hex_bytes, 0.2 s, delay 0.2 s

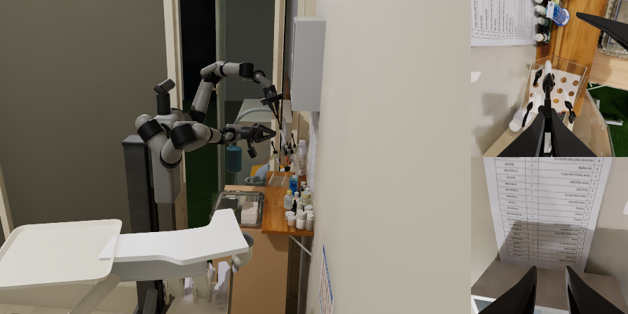R 159 513 1694, 97 -3 -24, 24 3 97, 26. L 184 459 1794, 30 94 -16, -95 30 -3, 5. Camera 810, 0 34 94, 100 0 0

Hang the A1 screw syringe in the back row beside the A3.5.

83B79582E85D893898B527227C07F78057BF897FFF
